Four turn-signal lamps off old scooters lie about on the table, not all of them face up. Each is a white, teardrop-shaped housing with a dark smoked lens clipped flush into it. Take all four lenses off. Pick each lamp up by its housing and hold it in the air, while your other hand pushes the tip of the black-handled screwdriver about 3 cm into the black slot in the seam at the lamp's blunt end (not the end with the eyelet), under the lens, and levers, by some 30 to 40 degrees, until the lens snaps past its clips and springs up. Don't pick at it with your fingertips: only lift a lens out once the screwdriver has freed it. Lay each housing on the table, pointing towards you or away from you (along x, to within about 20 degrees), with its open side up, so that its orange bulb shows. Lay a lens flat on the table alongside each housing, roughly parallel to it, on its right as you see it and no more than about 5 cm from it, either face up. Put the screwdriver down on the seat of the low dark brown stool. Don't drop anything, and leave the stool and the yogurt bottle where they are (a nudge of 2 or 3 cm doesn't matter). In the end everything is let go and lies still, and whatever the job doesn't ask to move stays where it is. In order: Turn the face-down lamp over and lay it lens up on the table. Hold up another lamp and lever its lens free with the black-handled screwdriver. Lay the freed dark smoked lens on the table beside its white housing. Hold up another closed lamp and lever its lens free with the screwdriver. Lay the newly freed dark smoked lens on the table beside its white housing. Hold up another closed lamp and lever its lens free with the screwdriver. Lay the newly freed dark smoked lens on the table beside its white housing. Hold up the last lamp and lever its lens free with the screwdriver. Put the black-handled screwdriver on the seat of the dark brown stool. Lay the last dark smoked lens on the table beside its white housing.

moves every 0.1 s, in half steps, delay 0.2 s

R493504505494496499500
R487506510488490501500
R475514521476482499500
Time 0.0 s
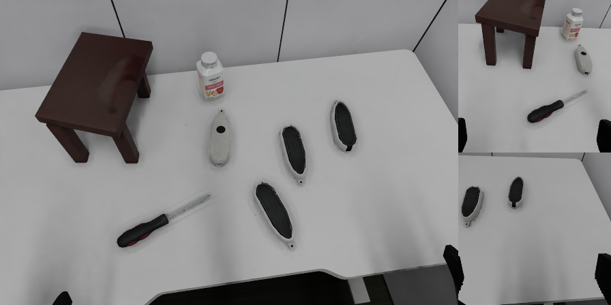C559 R578611281495552585599494510100 L431608264508549587599489497100

R464516528468478498500
R460516533462478495500
R457516537461480493500
R453516540461482491500
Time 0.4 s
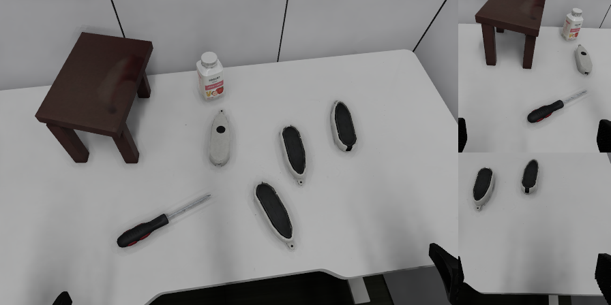C559 R573615285488566575598495521100 L431608264508549587599489497100

R448518544461484489500
R443518549461488487495
R445520556462494483495
R443522557466496482495
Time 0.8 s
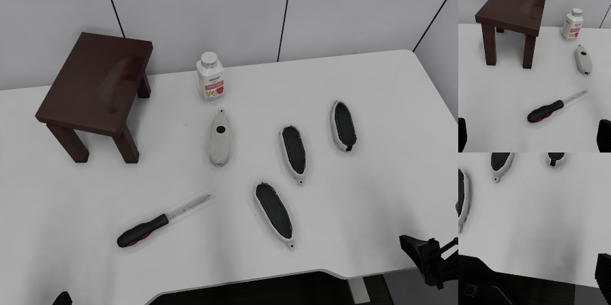C559 R564619291484583554594497533098 L431608264508549587599489497100

R440522559472498482500
R445520556478500483500
R444520558484502486500
R442520559486504486500
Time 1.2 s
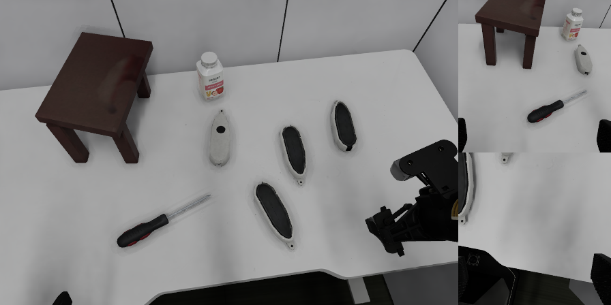C559 R555624299492593536593494536093 L431608264508549587599489497100

R438524563488504486500
R456514547493504491500
R458514547497504494495
R451516552499506494495
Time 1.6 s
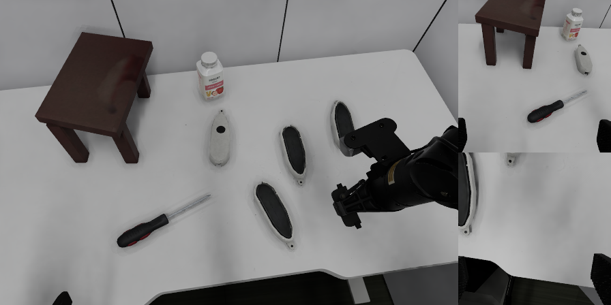C559 R546629307500597526593490535093 L431608264508549587599489497100

R440522561497508492500
R456516547499506494500
R456516547502506496500
R451518550502506496500
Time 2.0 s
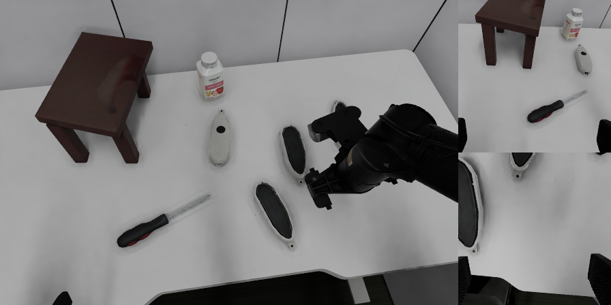C559 R538632314505597523594488532089 L431608264508549587599489497100

R440522561504508497500
R456514547504506497500
R454514547506508499495
R449518552506510499495
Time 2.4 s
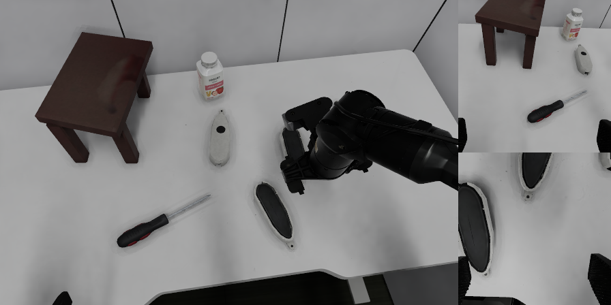C559 R531636322507597522595486528089 L431608264508549587599489497100

R438522561508510499500
R456516545506508499500
R456516545508508501500
R449518552510510503500
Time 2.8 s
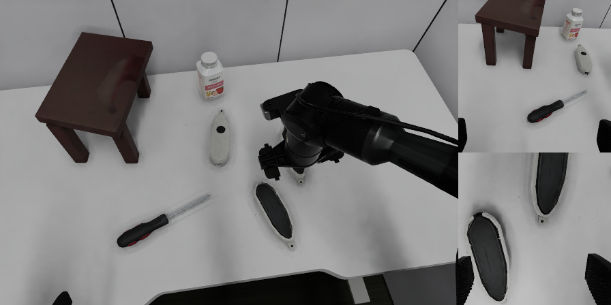C559 R523640329509597524596485523084 L431608264508549587599489497100

R440522561512510503500
R454516547510508503500
R454514547510508503495
R447516552511510505495
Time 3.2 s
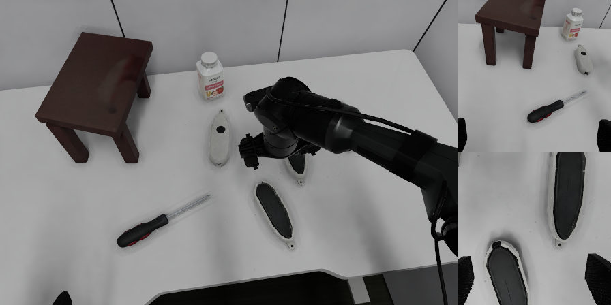C559 R515644336509596526597486517084 L431608264508549587599489497100

R438520561513512506500
R456514545510508503500
R456514545511508505500
R449516550513510508500
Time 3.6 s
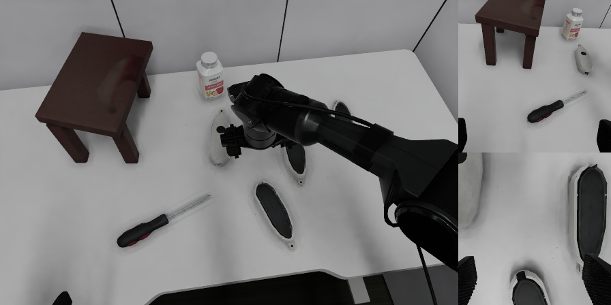C559 R506648344508595530599489511080 L431608264508549587599489497100

R440520559515512510500
R438520559515512510500
R445516552515510510500
R456512543513510508500
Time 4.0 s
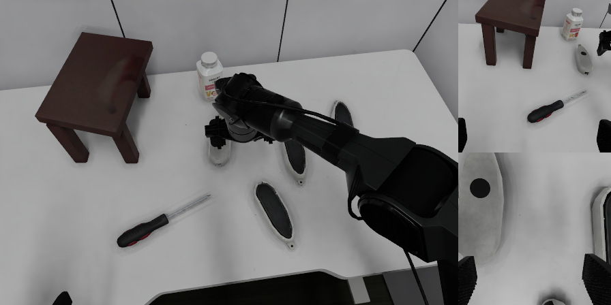C559 R498652352506594535600492504080 L431608264508549587599489497100

R468506532511508505500
R472504529509506505495
R479502524509504505495
R481502522507504505500
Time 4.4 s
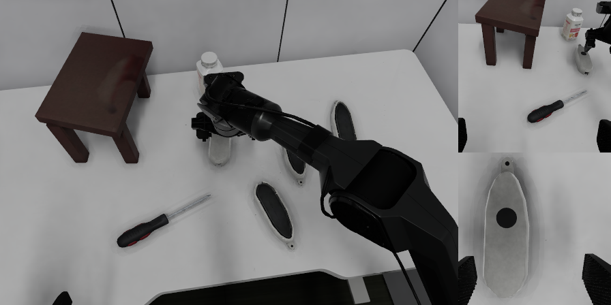C559 R492655357503592539600497499078 L431608264508549587599489497100

R483500520508504503500
R481498520508502503500
R486498514508502503500
R488498513506502501500
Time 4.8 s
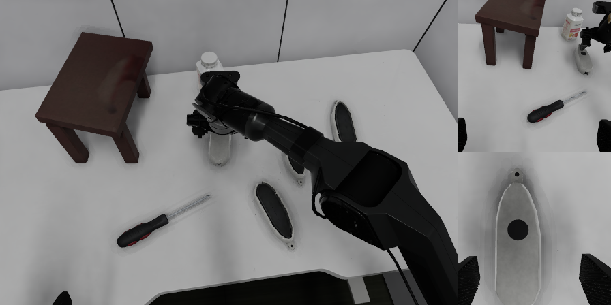C559 R489656360502591541600499497075 L431608264508549587599489497100

R488498515506502503500
R488498515506502503500
R493496509
R497496508
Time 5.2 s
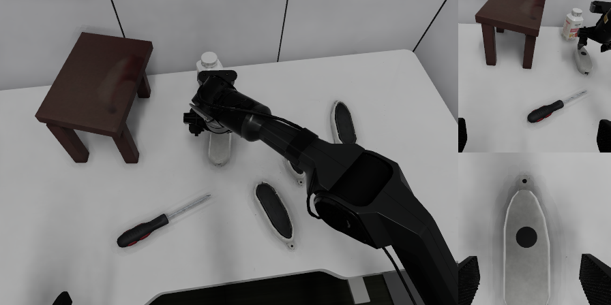C559 R488657361501591543600501496075 L431608264508549587599489497100

R497494506
R497494506
R497494506
R497494506
R498494504
R500496504
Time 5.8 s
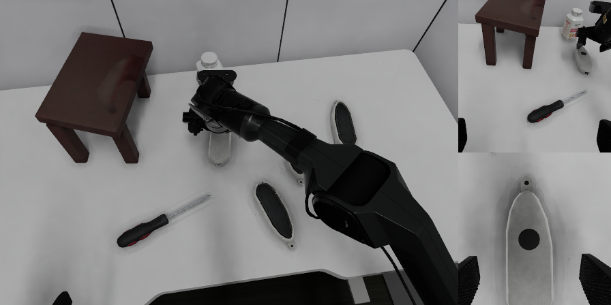C559 R487657362501590543600501495075 L431608264508549587599489497100

R500496502
R500496502
R500496502
R500496502
R500496502
R500496502
R500496502
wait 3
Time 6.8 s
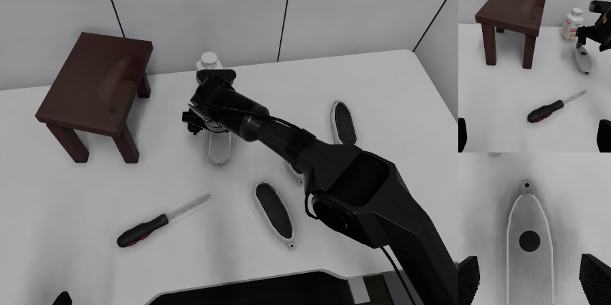C559 R487656362501590544600501495075 L431608264508549587599489497100

R499514508
R498528514
R500542518500498500500
R500546520
R500542518
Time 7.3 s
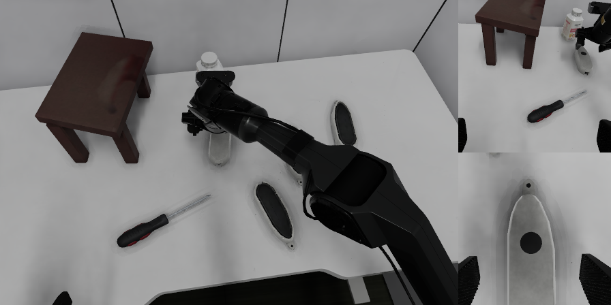C559 R487659362501590544600500496075 L431608264508549587599489497100

R504528517
R504522517
R506518517
R506520515
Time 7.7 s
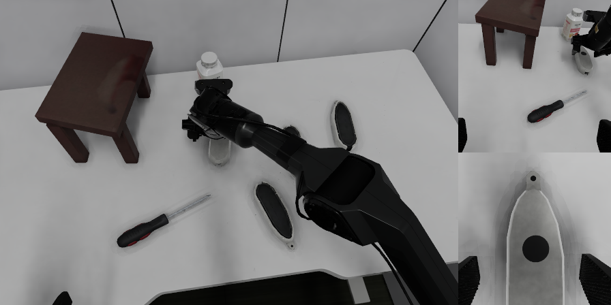C559 R486665364501590543600500497075 L431608264508549587599489497100

R506520513
R504516513
R507518511
R507518511
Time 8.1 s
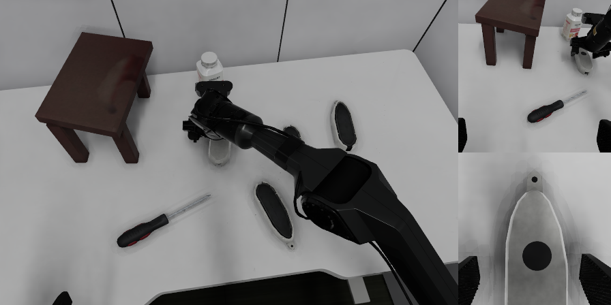C559 R486668365501590544600500497075 L431608264508549587599489497100

R507512511
R507508509
R507504509502502500460
R507504509502502500460
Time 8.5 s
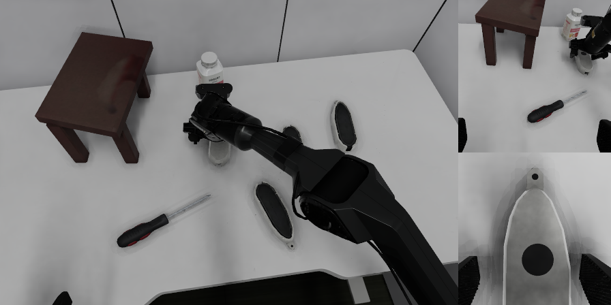C559 R486669365501590544600500497068 L431608264508549587599489497100

R505504507500502500475
R505506505500502500487
R505506505500500500487
R505506505500500500487
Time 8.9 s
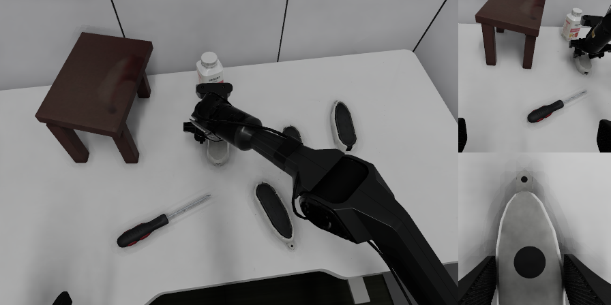C559 R486669365501590545600500497049 L431608264508549587599489497100

R505506505
R505506505
R505506505
R505506505
R505504505
R506504503
R506506503
R506506503
R505504505
R505506505
R506504503
R506504503
R506504503
R505504505
R506506503
R506504503
R506504503
R506504503
R506506503
R506504503
R506504503
R506504503
R506504503
R506504503
R506504503
R506482499 L507498507497502494500
R509458493 L515496512492502487500
R510434483493504507490 L524492521487504478500
R509408475488504515490 L531484526485506472500
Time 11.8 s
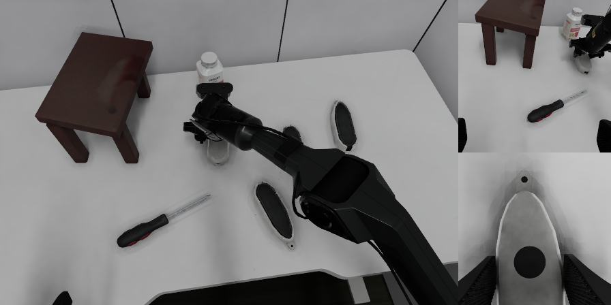C559 R487669365501590544600500497049 L431609264509550586599488497100

R503400472487504521490 L531482526487504472500
R502400466482504530490 L538478531486504466500
R503404458477504535490 L544476538483506462500
R504408454475506541490 L547474542481504457500
